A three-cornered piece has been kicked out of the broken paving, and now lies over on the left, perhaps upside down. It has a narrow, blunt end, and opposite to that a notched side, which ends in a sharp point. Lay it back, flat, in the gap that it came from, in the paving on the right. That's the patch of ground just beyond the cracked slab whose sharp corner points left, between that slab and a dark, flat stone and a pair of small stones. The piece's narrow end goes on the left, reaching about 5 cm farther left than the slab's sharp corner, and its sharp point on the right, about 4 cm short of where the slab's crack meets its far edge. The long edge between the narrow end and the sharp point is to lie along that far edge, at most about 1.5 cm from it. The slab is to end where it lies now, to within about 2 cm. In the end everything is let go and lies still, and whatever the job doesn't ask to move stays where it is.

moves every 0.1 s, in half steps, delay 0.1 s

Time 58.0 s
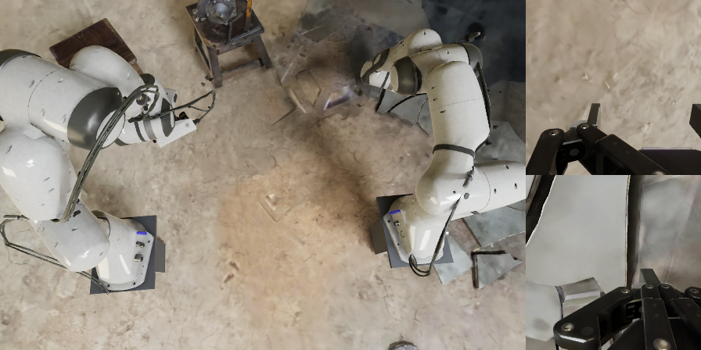C571 R637828476514595528408501540000e607686384 L409779381500600500414500448089e407619322

R505538522508496501500
R504528520508498501500
R505516519508498501500
R505506519507498502500
R507500518507500502500
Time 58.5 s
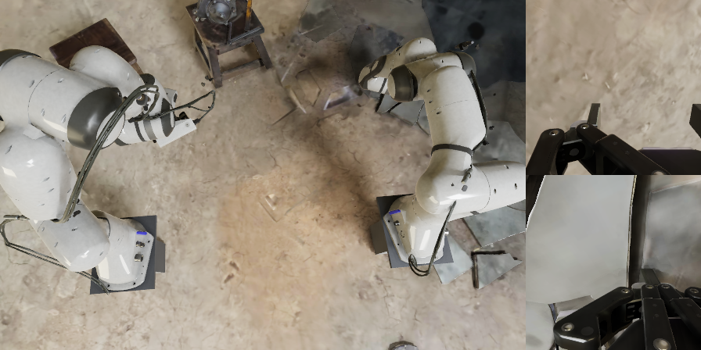C571 R637834476514595529408501539000e608693383 L409779381500600500414500448089e407619322

R505496516507500502500
R506496513507500502500
R504498512507500502500
R505498509505500503500
R502500506
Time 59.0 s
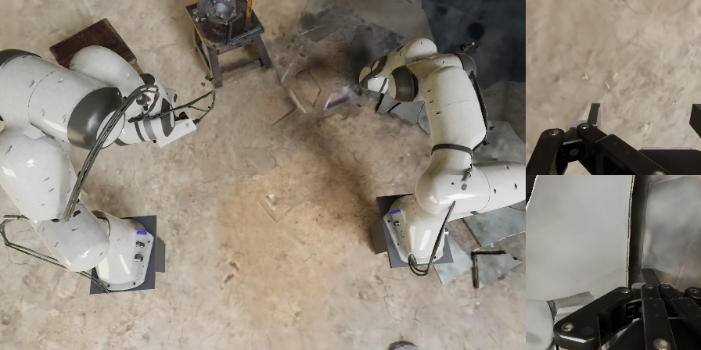C571 R637833478513594531408500540000e609693383 L409779381500600500414500448089e407619322

hold
hold
hold
hold
hold
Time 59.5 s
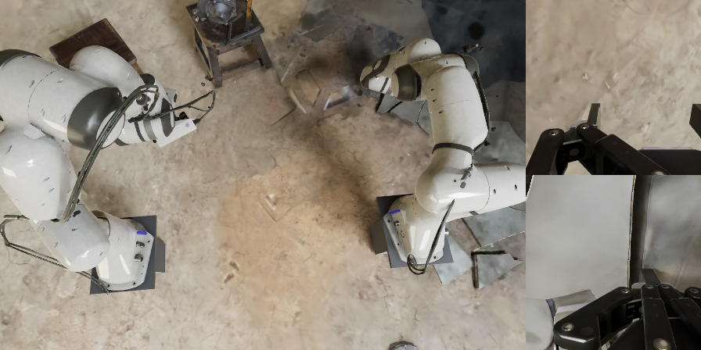C571 R637833478512594532408499539000e611694383 L409779381500600500414500448089e407619322

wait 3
R507500496
R513500494
R519500492
R524500488
R525498487
R527498486
